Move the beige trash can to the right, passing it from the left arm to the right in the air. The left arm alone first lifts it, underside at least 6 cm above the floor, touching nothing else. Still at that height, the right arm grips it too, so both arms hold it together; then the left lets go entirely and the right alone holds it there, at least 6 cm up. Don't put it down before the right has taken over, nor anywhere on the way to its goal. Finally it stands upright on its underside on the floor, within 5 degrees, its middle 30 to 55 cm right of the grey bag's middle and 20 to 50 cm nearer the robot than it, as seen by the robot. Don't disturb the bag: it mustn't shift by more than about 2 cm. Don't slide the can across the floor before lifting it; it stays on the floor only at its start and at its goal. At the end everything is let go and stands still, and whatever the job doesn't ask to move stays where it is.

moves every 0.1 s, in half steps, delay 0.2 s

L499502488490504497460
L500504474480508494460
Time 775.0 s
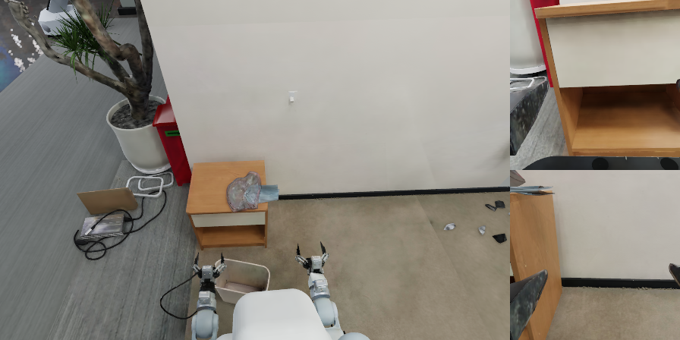C548 R557785398496506600600493504102e565777232 L443786388494507600600505506101e450776221

L495500461475512492460e422476472
L495504458471514492477e400472474
L497510456468514496489
L500514454468514496500
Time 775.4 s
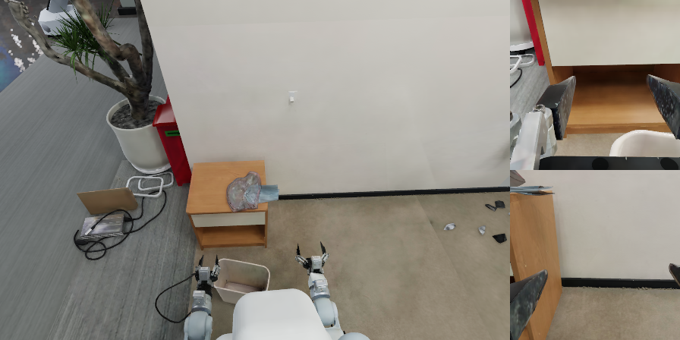C548 R557785398496506600600493504102e565777232 L442789381503527596600499498053e441773218

L495520456468514496500e424474496
L491528455466514497500e415474503
L493534459470514502500
L494530467476510500500
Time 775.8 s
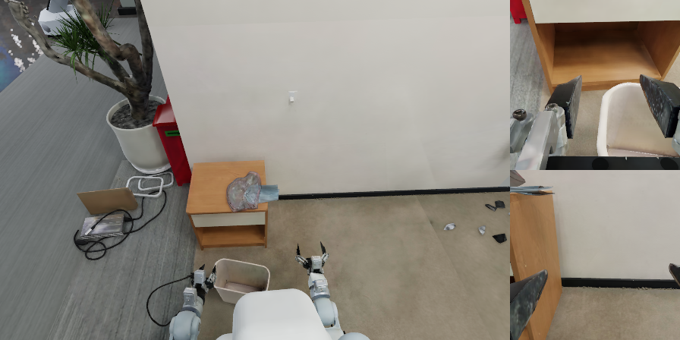C548 R557785398496506600600493504102e565777232 L442795371514550585599493488049e425768217

L496526474480508498500e382444519
L497516486488506501500e402450517
L499518486490506503500
L501522484490504501500
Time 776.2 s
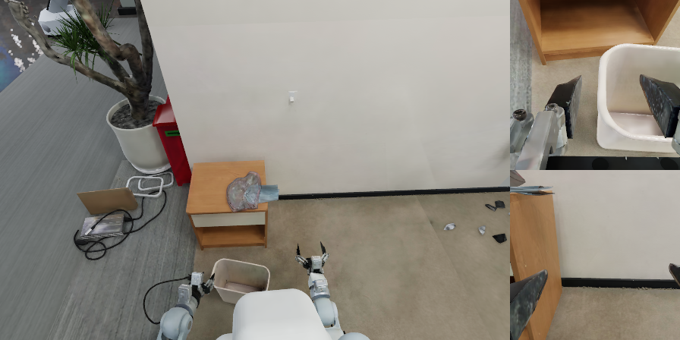C548 R557785398496506600600493504102e565777232 L441800366519561577598490484049e409761220

L499520486490504501500e453470514
L499518488490504499500e449466516
L499516490492504501500
L499516490494502502500
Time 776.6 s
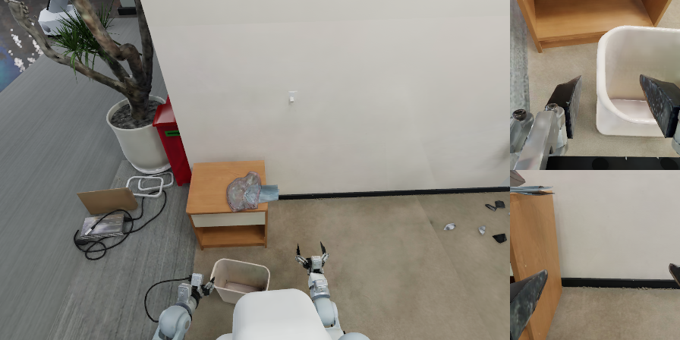C548 R557785398496506600600493504102e565777232 L442803364521566572598489481049e400755222

L501514490492502499500e461470517
L499514490492502499500e450460522
L496510494
L500506496
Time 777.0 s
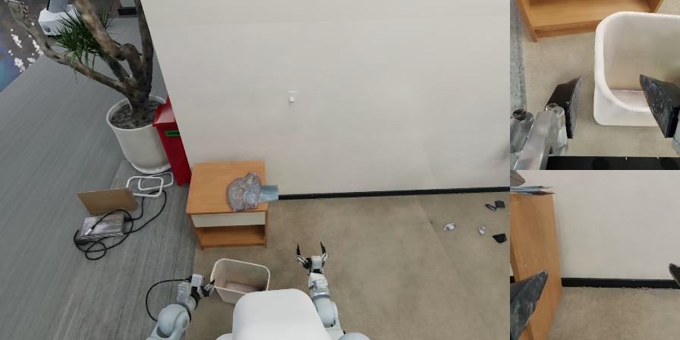C548 R557785398496506600600493504102e565777232 L442806362522570568597488480049e394751225

hold
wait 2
L503516518
L505530537
Re550496506 L506536547e479512561
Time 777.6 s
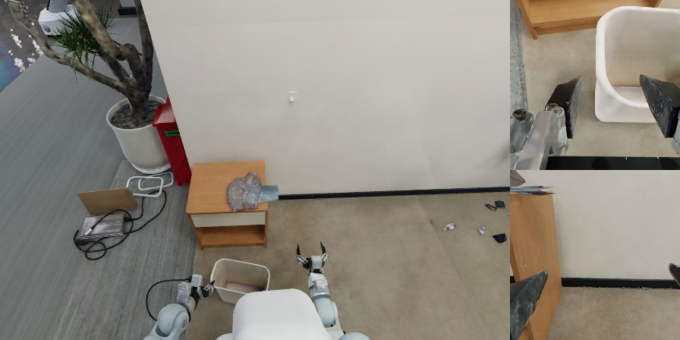C548 R557785398496506600600493504102e567777232 L442807363523570568597488480049e391750228

Re568494507 L508540549e473506566
R494500500 L508542547
L512544547
Re561492511 L512544547e495516560
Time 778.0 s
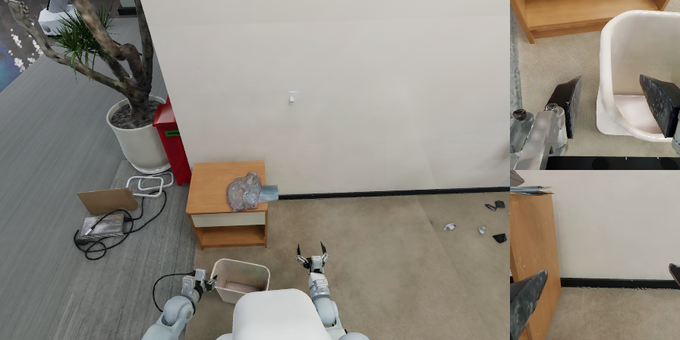C548 R557785398496506600600493504102e574776233 L443815372522570568597488480049e389753239

Re581488516 L513544545e489508561
R496500500 L507536535500500502483
L508526525500500502483
Re541492511 L505512514500500502460e492496523
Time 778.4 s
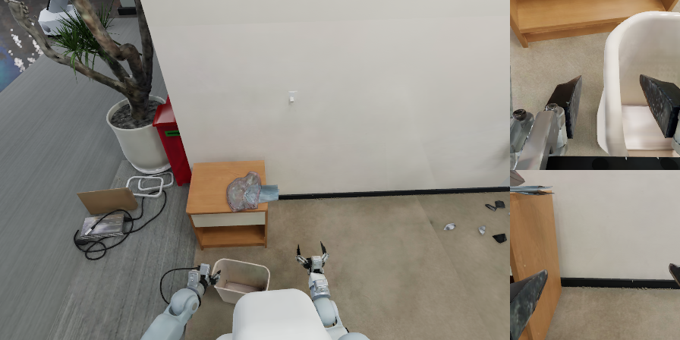C548 R557785398496506600600493504102e580775234 L446823380522570568597488480044e388756248

Re541492511 L502502506500500500465e487488515
L498498502500500500478
L502500500500500500490
L502498500500500500490
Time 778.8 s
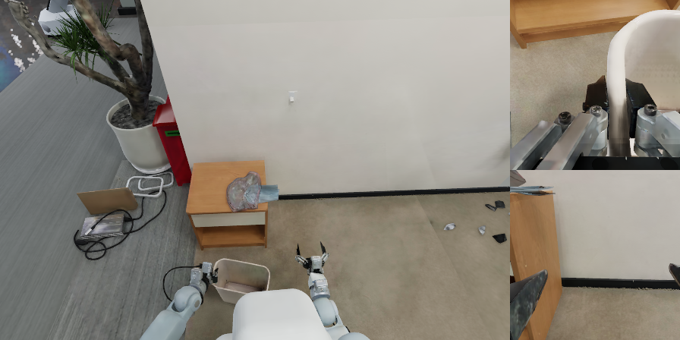C548 R556785398496506600600493504102e583775235 L446825382522571567597489481011e388756252

L502498500502500500490
R495498492492500503460 L502480500502498500490
R489494483483498507460 L504462498500494500490
R484486475477496510460e525486492 L514440505502492498490e485486513
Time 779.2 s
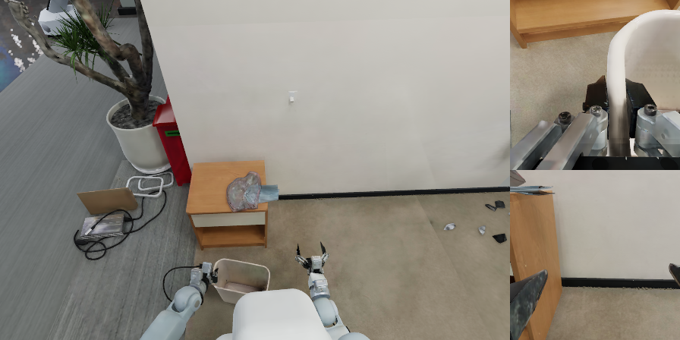C548 R556785397496508600600494504092e585774235 L446824381521571567598489481011e388756252

R484484471473496512476e528488496 L521428510502492498490e484486523
R480480468473496510488 L531428514504492500490
R480480468473498510500 L540432521504492498490
R484482471473498510500 L550440524502492496490e516524547
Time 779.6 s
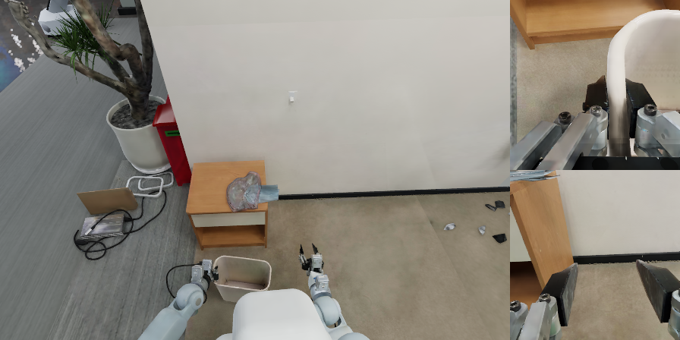C548 R552784392492527596600504508050e588773235 L448813382515571568599490489011e387756255

R484480473473498510500e516506527 L548442530504490498490e515520559
R486482475473498510500e570496554 L556450530504492500490
R480482474473496506500 L564460527502492498490
R482488477476496504500 L562468525502492496490e533526561
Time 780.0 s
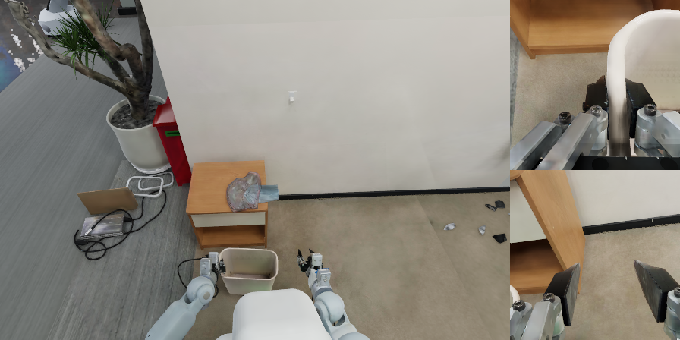C548 R549783385488547587599514506049e592773240 L457804387510571569599490496011e392762264

R483488481482494503500 L553476520502494498490e515508559
R487492485484496503500e565470565 L541482517502496500490
R495494492492498499500e550472548 L525490512
R496494496494498498500 L519492508502498498490e493488534
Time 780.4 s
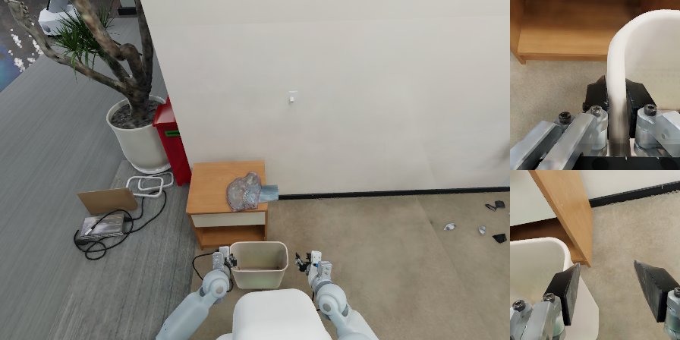C548 R545782380483561578598520506049e609768254 L467800390507571570599490501011e398766274

R493502489490498501500 L517494507502496500490e487480539
R494496494492500503500e527482534 L522494506
R498496496494500502500e539470537 L520494506500498500490
R498498496494498498500 L518496505e496488532
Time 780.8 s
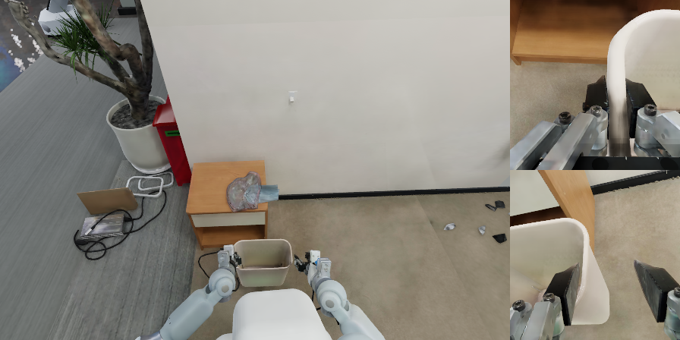C548 R544781379482565574597522505049e615765261 L471799391506570571599490503011e399765280

R496500494494498500500 L517494507502496498490e489480535
R496498494494498502500e532472531 L512494507
R498498494e541460537 L514496505
L508496503
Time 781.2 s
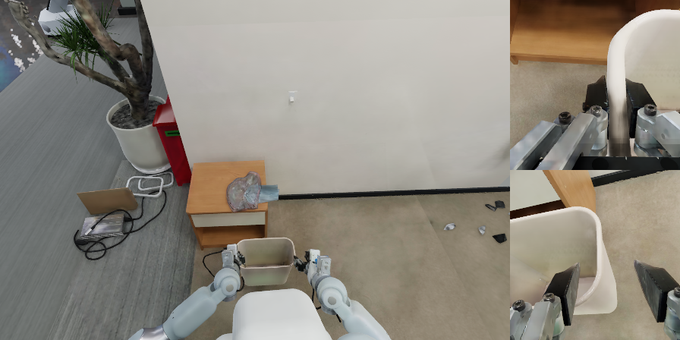C548 R543781377480568570597523505049e619762266 L473799392504570571599489505011e399764285

L502494504e495490514
L500494504e493490512
L500494504
L502496502
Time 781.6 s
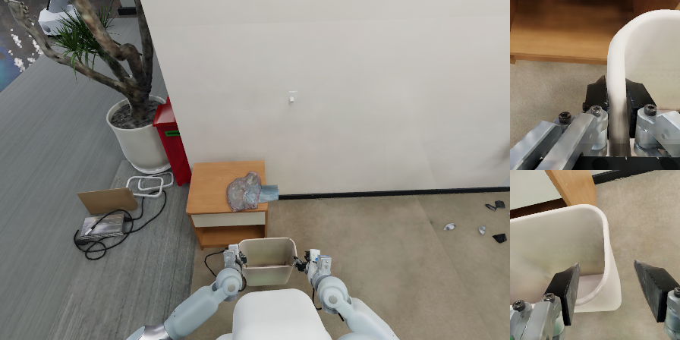C548 R543781377480568570597522506049e623758268 L474799392504570571599489505011e399764286

L500496502
L500496502
L500496502
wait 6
R496518524498502500500
R492538548
R492544554e500498552
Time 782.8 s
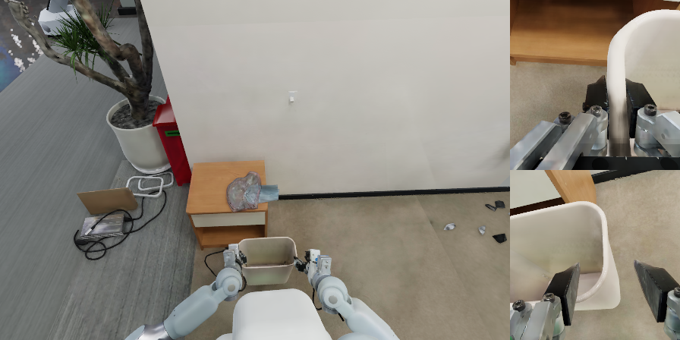C548 R543782378481569570597522505049e623758271 L475799392504570571599489505011e399763287

R490544549e510486555
R494540546
R495536538498502498500
R494530530e505490539
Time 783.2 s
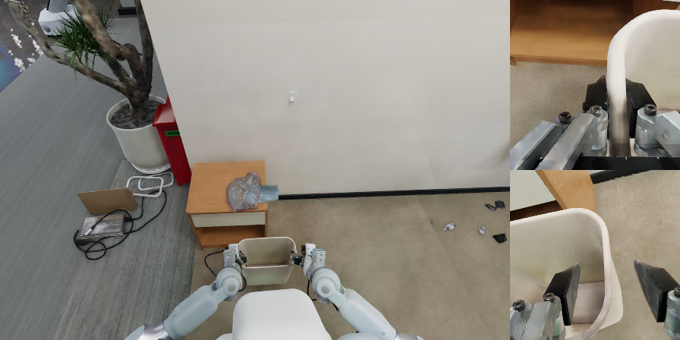C548 R541790389481569570598522505049e623758279 L475799392504570571599489505011e399763287

R494520520e517474537
R499516516500500498484
R495516514500500500484
R495516516500500502489e506488521
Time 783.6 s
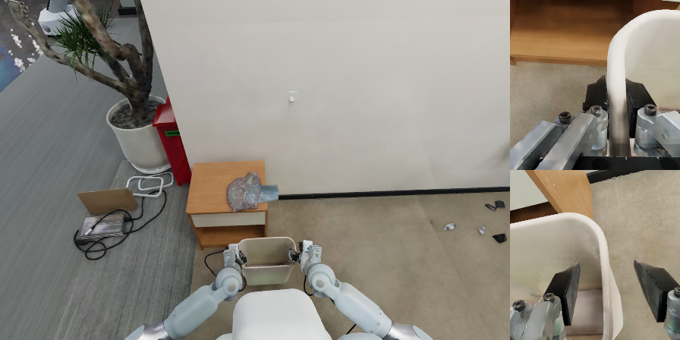C548 R540794393483569570598521503044e623757285 L475799392504570571599489505011e399763287

R495512514e510482523
R501512512
R497512510
R497512512
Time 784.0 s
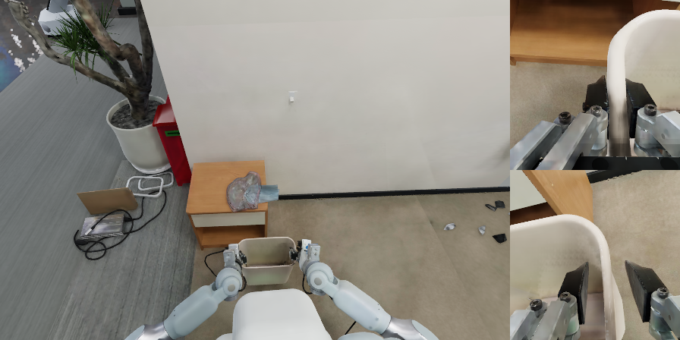C548 R539797395482569570598522503034e624755288 L475799392504570571599489505011e399763287

R495508510e503490516
R496504504500500500467e507488515
R500502502500498498467
R500502500500500500478
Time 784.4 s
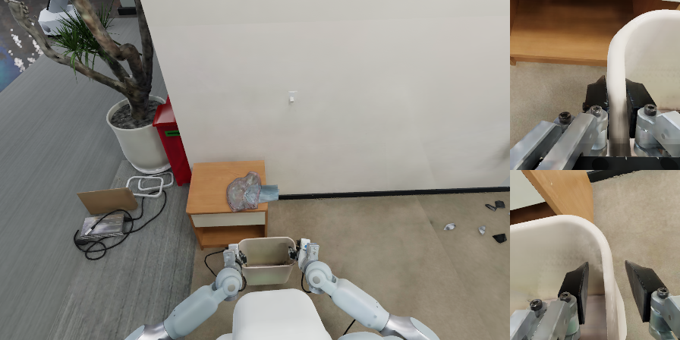C548 R539798397482569570598522503022e624755289 L475799392504570571599489505011e399763287

R502502500500500500494
R502502500500500500494
R502502500500500500494
hold
hold
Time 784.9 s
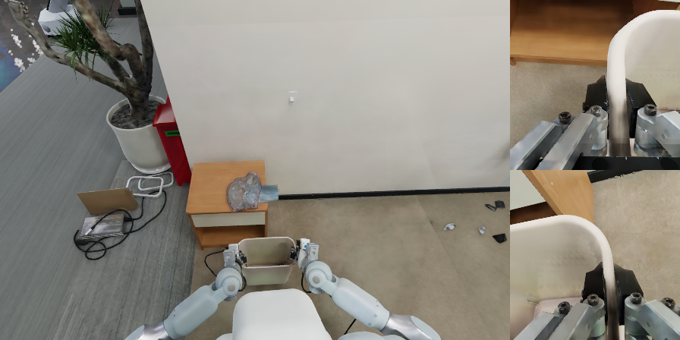C548 R539798397482569570598522504007e625754290 L475798392504570571599489505011e399763287

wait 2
L500500500500500500539
L500498498500500500539
L499494492498500500532
R496496502 L497492486498500502512e485482513
R496496502 L498466472e477474512
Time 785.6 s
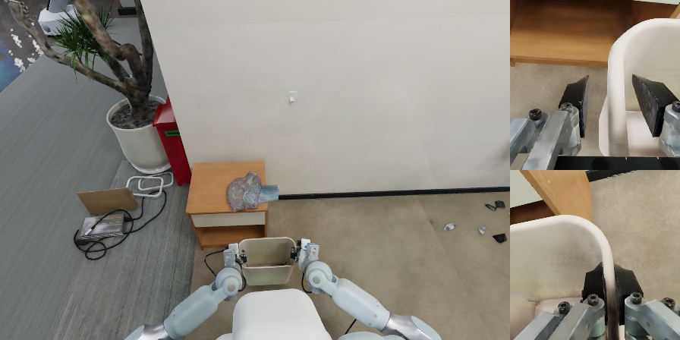C548 R539799397482570570598521503007e625754290 L475798392505570571599488505047e398762287

R496496502 L499444456
R496496502 L504430452
R496496500 L501428456
L500444470e481472517
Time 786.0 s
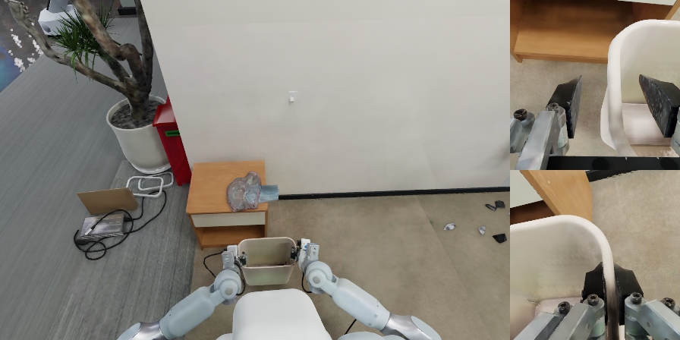C548 R539799397482569570598521504007e625754290 L474788384504571571599489506048e395759289

L501464482e478468520
L499486492
L502498496
L500506496
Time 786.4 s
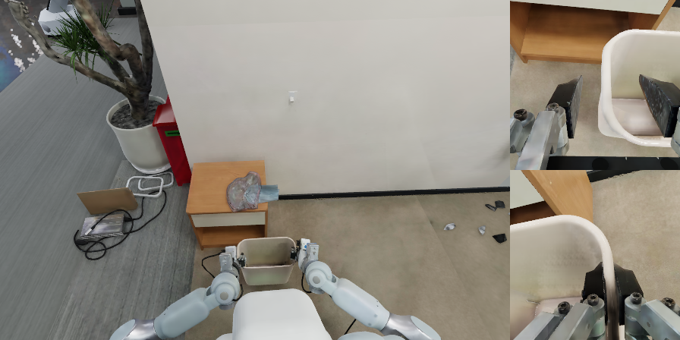C548 R539799397482569570598521504007e625754290 L474779381504570571599489505048e392755291

L500506496
L500506496
L500504496
L500504498
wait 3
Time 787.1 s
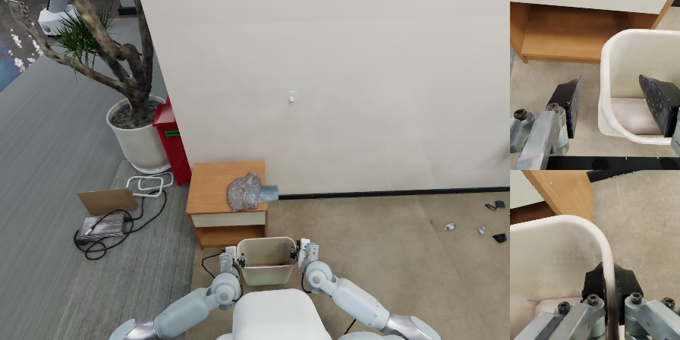C548 R539799397482569570598521504007e626752289 L474780380504570571599489505048e392755291

R518500499
R534500497
R561502495
R569502491
R577502492
R575502490
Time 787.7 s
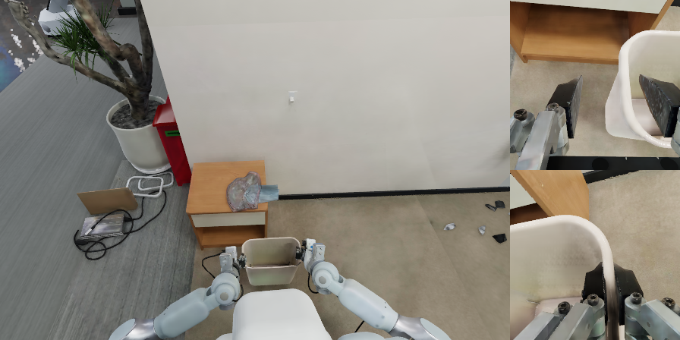C548 R548798396482569570597522504007e631745285 L474780380504570571599489505048e392755291

R575504490
R575504490
R577504492
R581506492
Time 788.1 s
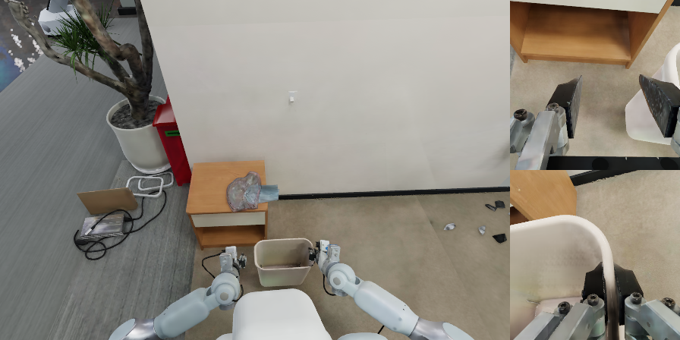C548 R562798394481569570597523504007e640729280 L474780380504570571599489505048e392755291

R579506490
R579506490
R579506490
R581508490
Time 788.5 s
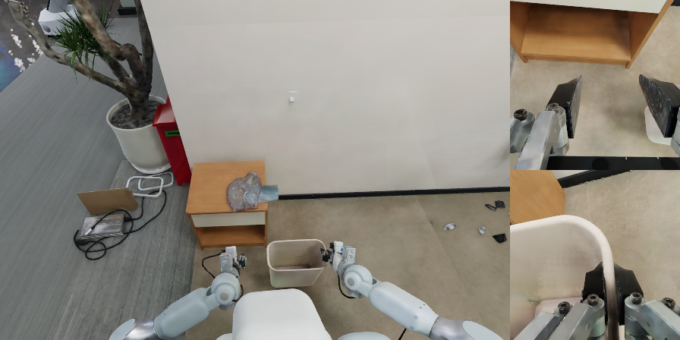C548 R576798393481569570597523504007e645710278 L474780380504570571599489505048e392755291

R581508490
R581512488
R581510488
R583510488
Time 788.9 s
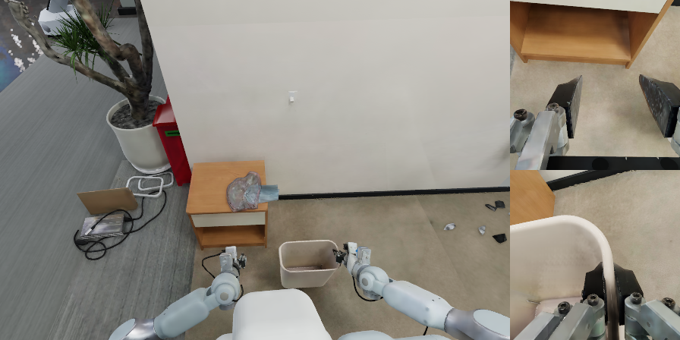C548 R590798392481568570597523504007e645691280 L474780380504570571599489505048e392755291

R583510488
R583510488
R583510490
R583510492
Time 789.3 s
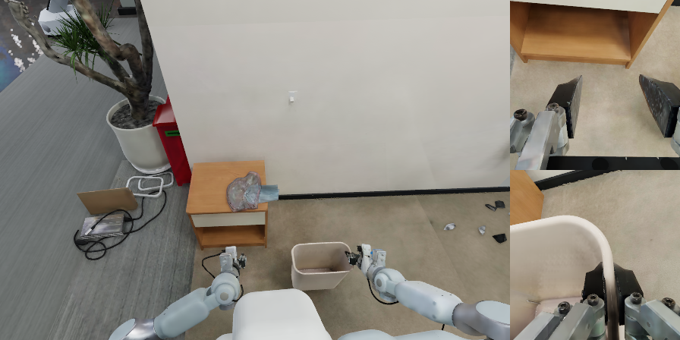C548 R604799389481569570597523504007e643680281 L474780380504570571599489505048e392755291

R583514492
R581518494
R573532494
R565546495
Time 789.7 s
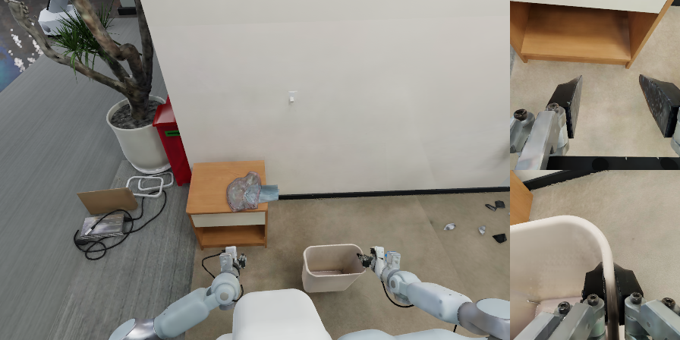C548 R618802388481569570597522504007e643679281 L474780380504570571599489505048e392755291

R543564491
R529570494
R514564497
R512552501
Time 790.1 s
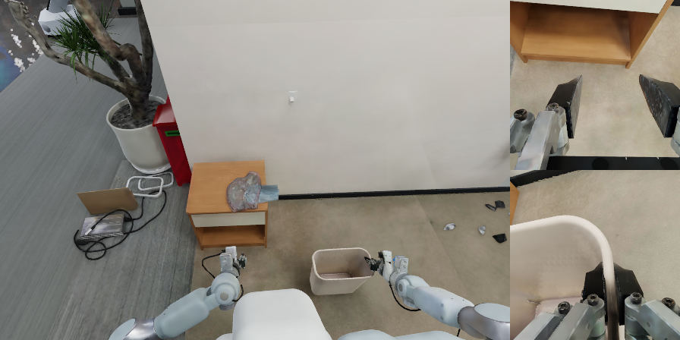C548 R626813387481569570597522504007e645687280 L474780380504570571599489505048e392755291

R512540501
R510532501
R510522501
R508514501
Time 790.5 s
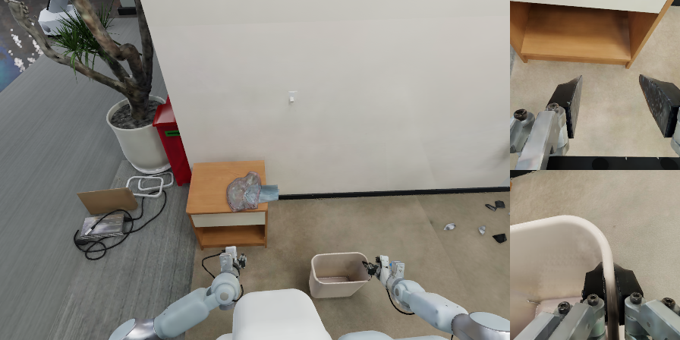C548 R627822387481569570597522504007e646698279 L474780380504570571599489505048e392755291

R508506503500500500540
R506504502500500500540
R508494495500500498534
R509488485500500498515
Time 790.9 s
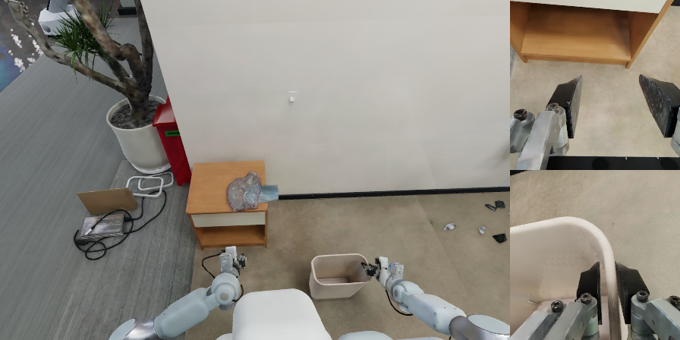C548 R627824387481569570597522504034e646699278 L474780380504570571599489505048e392755291

R515466465
R516450447
R516442443
R513444441
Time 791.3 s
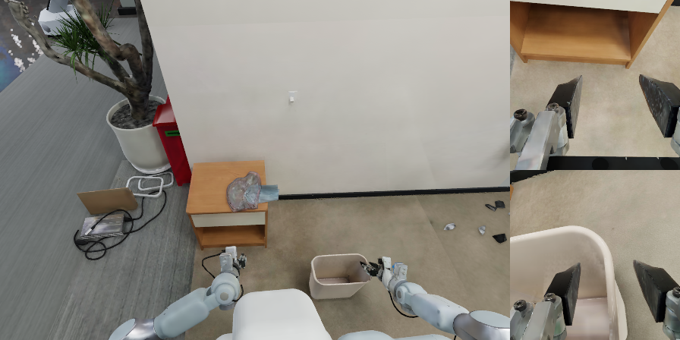C548 R629815384482567572597522504048e644689281 L474780380504570571599489505048e392755291

R510462455e476420526
R508476473e483450519
R503494482
R505500490
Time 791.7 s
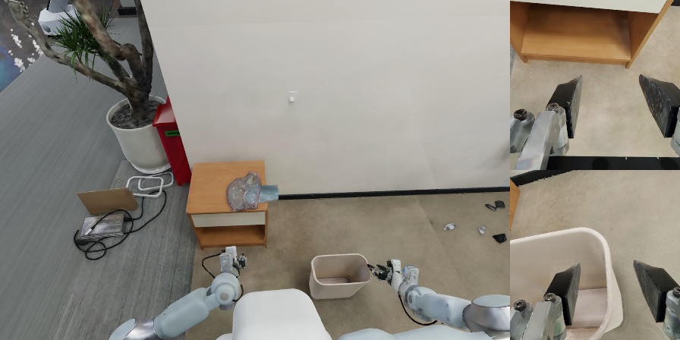C548 R630806376482568571597522504048e641673285 L474780380504570571599489505048e392755291

R504502494
R506502496
R506502496
R506500496
R504500498
hold
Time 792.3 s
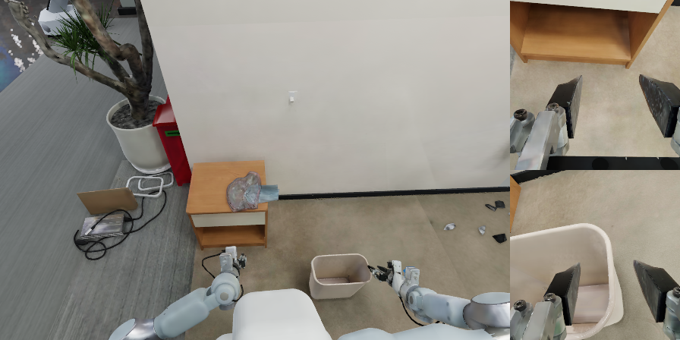C548 R630806375482569570597522504048e640671285 L474780380504570571599489505048e392755291

hold
hold
hold
hold
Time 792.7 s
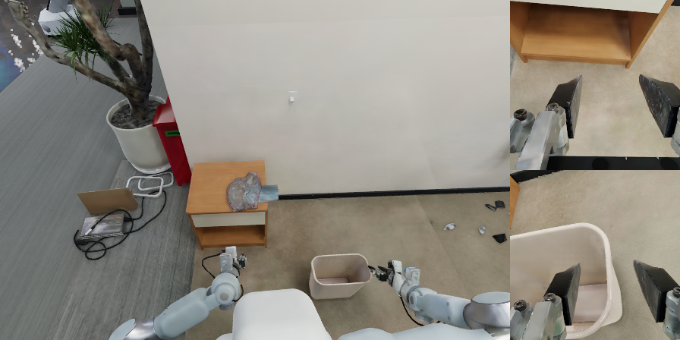C548 R631806375482569570598522504048e640671286 L474780380504570571599489505048e392755291

hold
hold
hold
hold
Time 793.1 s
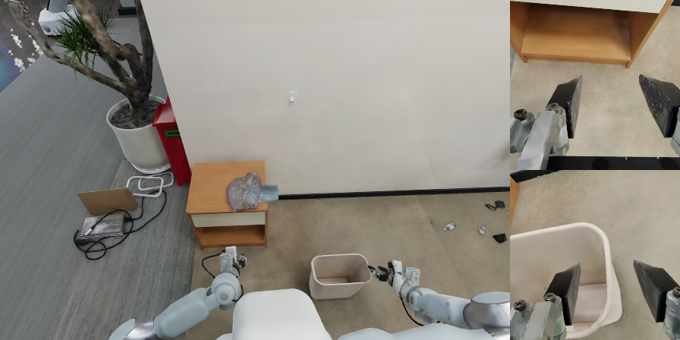C548 R631806375482569570598522504048e640671286 L474780380504570571599489505048e392755291

hold
hold
hold
hold
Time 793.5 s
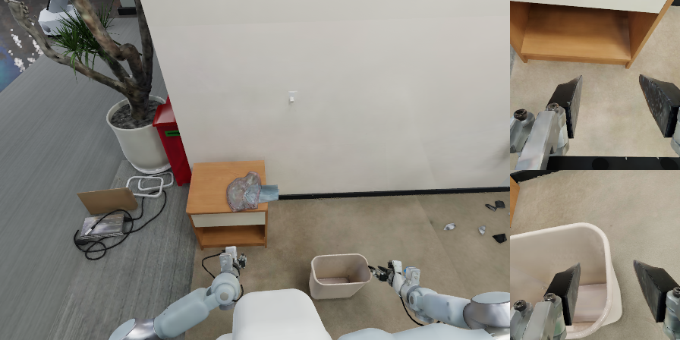C548 R631806375482569570598522504048e640671286 L474780380504570571599489505048e392755291

done
